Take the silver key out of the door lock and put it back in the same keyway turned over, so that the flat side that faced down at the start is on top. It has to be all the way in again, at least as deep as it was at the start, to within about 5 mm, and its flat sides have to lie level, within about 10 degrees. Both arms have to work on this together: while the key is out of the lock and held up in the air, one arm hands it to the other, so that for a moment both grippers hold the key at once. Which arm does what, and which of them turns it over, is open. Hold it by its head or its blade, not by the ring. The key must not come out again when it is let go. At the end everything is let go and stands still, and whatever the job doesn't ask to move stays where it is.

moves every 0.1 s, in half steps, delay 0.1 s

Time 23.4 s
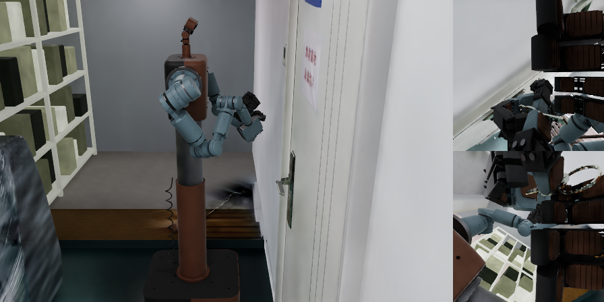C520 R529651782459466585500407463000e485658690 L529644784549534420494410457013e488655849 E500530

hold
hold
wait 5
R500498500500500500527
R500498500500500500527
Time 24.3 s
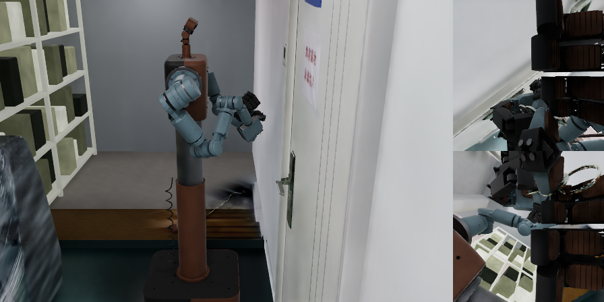C520 R529651782459466585500407463005e485658690 L529644784549534420494410457000e488655849 E500530

R500498500500500498516
R500496498
R504502490
R508510484500502500500
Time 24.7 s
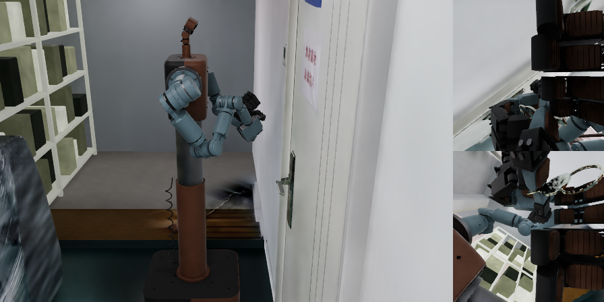C520 R529651782459466584500407462025e485658690 L529644784549534420493410457000e488655849 E500530

R516520470
R520526458 Le500502512
R526528452 Le500502514
R528532448
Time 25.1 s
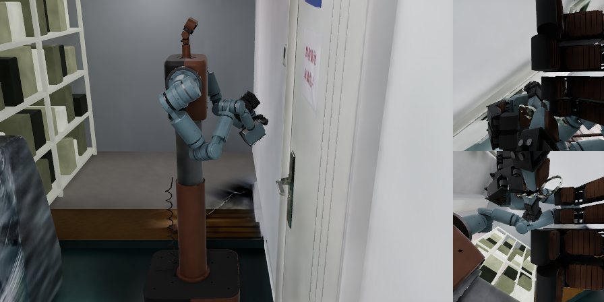C520 R532655775459466585499407462025e484659684 L529643783549534419493410458000e489655850 E500530

R524530452500500502500 L500500496502500498500
R520526456 L498500494502500496500
R506518470498502506500 L484502482508504488500
R494514480496502508500 L472504470514510480500
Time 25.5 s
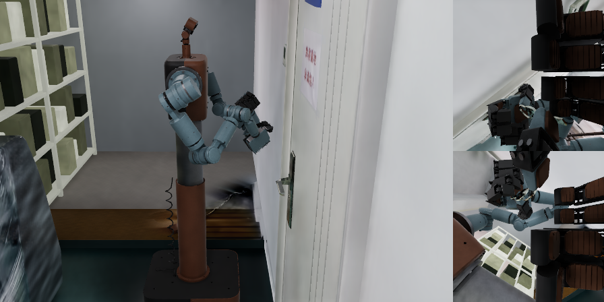C520 R536661765459465584501407462025e483661676 L528644782549535420490411456000e489655850 E500530

R486516480494500512500 L456512458520514466500
R482520478492500516500 L444520450524518454500
R478526474490502518500 L432536450528524442500
R472532470488502520500 L424550451530528430500
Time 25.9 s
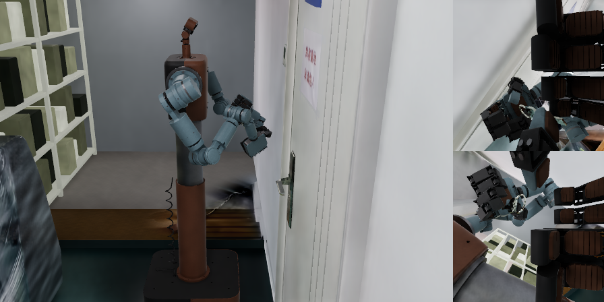C520 R533666761463466586511406467025e482661674 L518648773550533420461427445000e491653851 E500530

R470538470484502522500 L430564464529530424500
R470542470482504522500 L436572476527532420500
R472544474480506522500 L450580488525536418500
R474544478478508522500 L462582498521540420500
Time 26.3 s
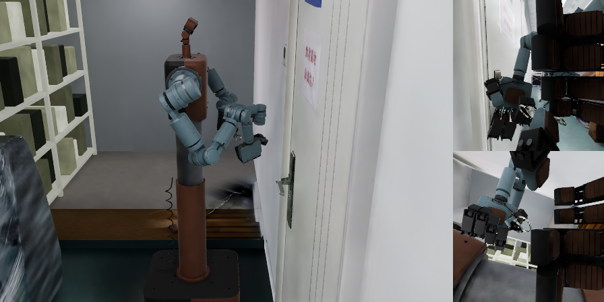C520 R527674754471471591526406478025e482661673 L504663765548522415418476448000e496648851 E500530

R476548478476508520500 L482584508521542418500
R478548478478508518500 L496582514519544418500
R478548478476510518500 L516578520519550416500
R478548482472512516500 L530572522519554418500
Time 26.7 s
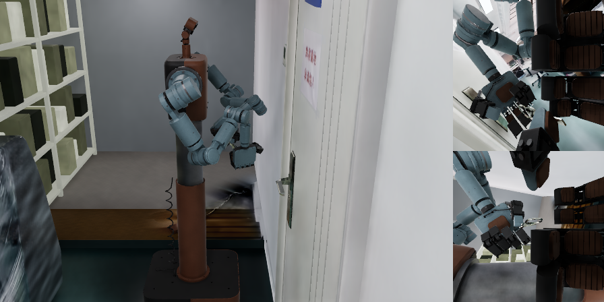C520 R522684750480482596538408491025e482661675 L502679766532511406409532472000e501643851 E500530

R480542484474510514500 L538556522516548430500
R484538486478510512500 L540544522516546440500
R490526494482508508500 L536532520514538452500
R494518500486506504500 L530520516510530464500
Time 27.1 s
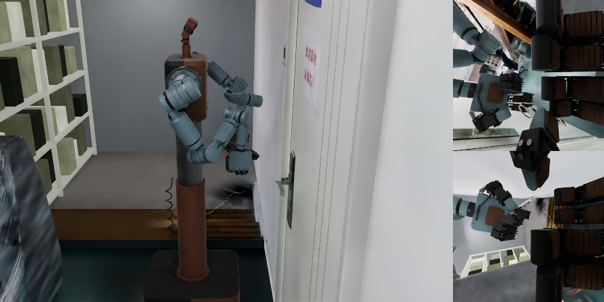C520 R518694746491501600549413505025e482661680 L512692770501514401440580511000e507634848 E500530

R496510510492504502500 L518514512506520480500
R496502518496502502500 L506510510506510490500
R500498522 L498508508504506496500
R500496522 L494508508
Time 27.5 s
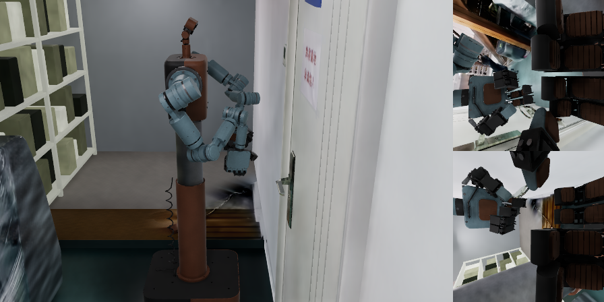C520 R517696748494506600551414509025e482660683 L516693771492519402455587520000e508631847 E500530

R500496512 L494508508
R500498504e510496492 L494508508
Re508496490 L494508508
L494508508
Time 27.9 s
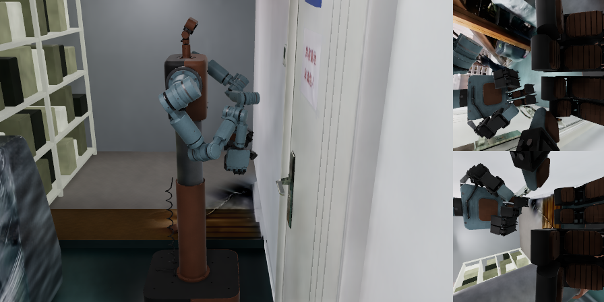C520 R517696750494507600551414509025e483659685 L516693771491519402456587521000e508631847 E500530

L496504504
L498502502
Le496508502
hold
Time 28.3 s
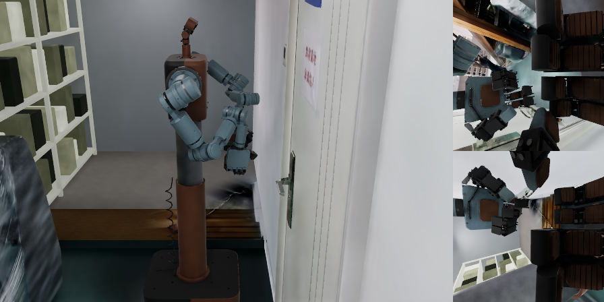C520 R517696750494507600551414509025e483659684 L516694771490520402456587522000e508631847 E500530

hold
hold
hold
hold
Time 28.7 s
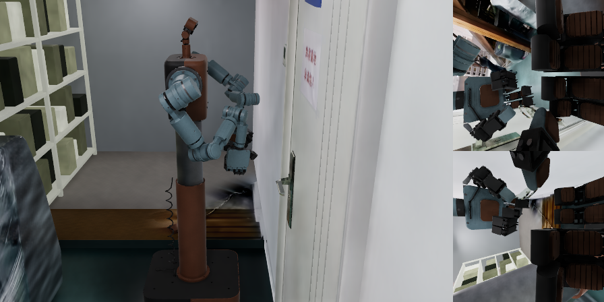C520 R517696750494507600551414509025e483659684 L516694771490520402455587522000e508632847 E500530

R500502502502500498500
R500504504504502498500
R500502518506504496500
R500500534508504494500
R498498544508504496500
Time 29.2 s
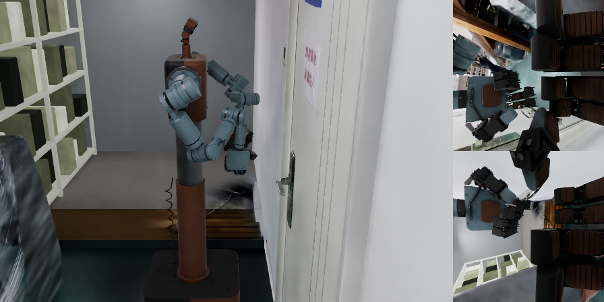C520 R517697753496503600548413505025e482660684 L516694771490520402455587522000e508632847 E500530

R500496548506504496500
R500494546
R500492542
R502492530
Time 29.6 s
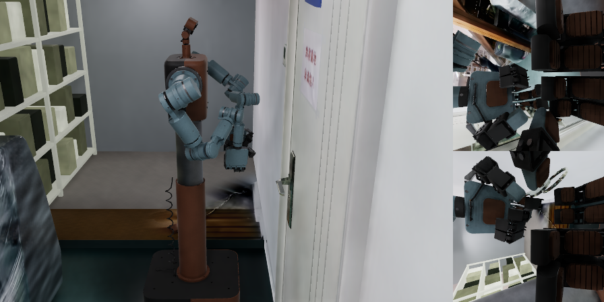C520 R517696762498500600547412501025e481660689 L516694771490520402455587522000e508632847 E500530

R500494522
R500496512
R500498504
hold
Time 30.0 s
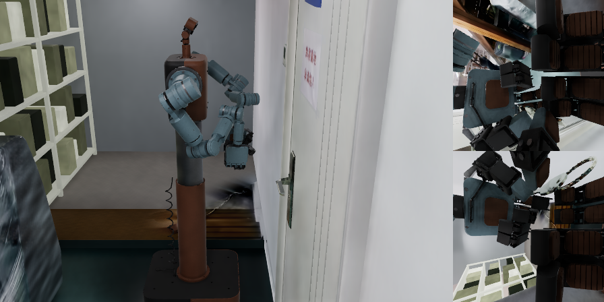C520 R517695766498500600546411501025e482658692 L516694771490520402455587522000e508632847 E500530

hold
R498500498500500500474
R494504496500500500474
R496502498
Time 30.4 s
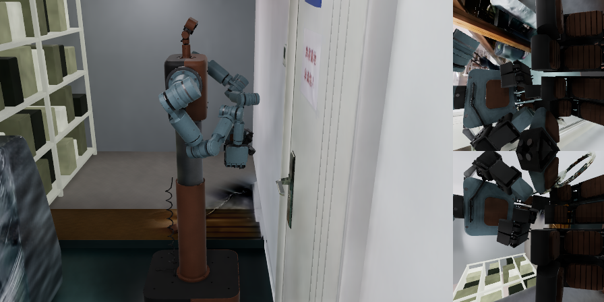C520 R517695766498500600546411501002e482658692 L516694771490520402455587522000e508632847 E500530

hold
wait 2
L500500502500498500524
L500500504500498500524
L502496510500500500514
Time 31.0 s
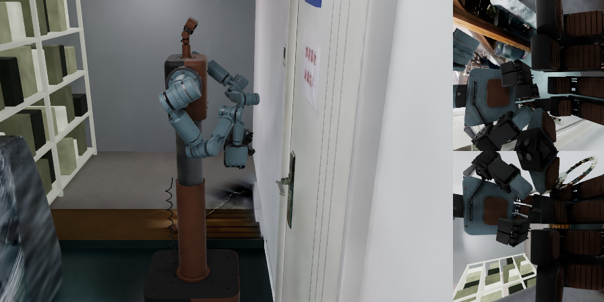C520 R517695766498500600546411500000e481659692 L516694772491520402455587522014e508632848 E500530

L504490516
L502490532
L500492544
R502502486498506498500 L500492550
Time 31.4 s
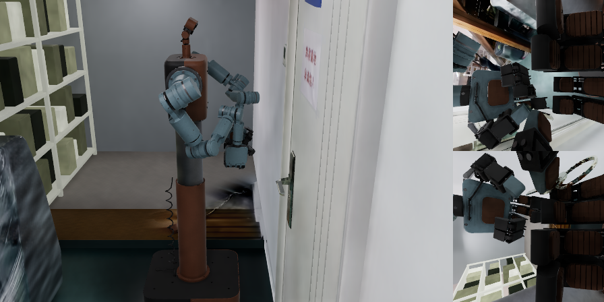C520 R517696766498500600546411501000e481659692 L516693777491520402455587522021e509632852 E500530

R504504472494512496500 L500490554
R508508444488526494500 L500490550
R515512420484538490500 L500490546
R519518388478550486500 L502492534
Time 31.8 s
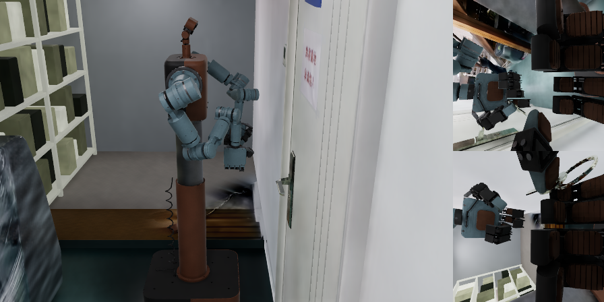C520 R519697757514506599542409500000e477661689 L516691787491519402455587522021e510633862 E500530

R523520366474562484500 L502496524
R527524356472566484500 L500498512
R531524352470566484500
R535524352470568484500
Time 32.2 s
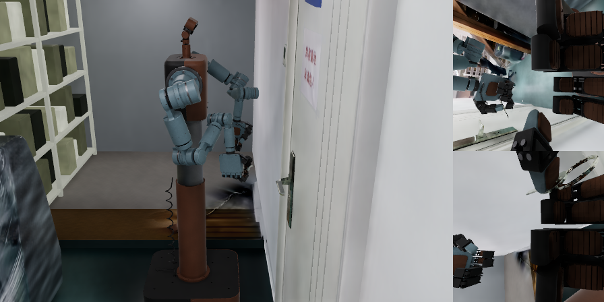C520 R526701728559519578530405501000e467665683 L516690792491520402455587522021e511634867 E500530

R537524352470568482500 Le494508498
R543522360470566482500 Le494508498
R549520360472566482500
R551516374474560484500
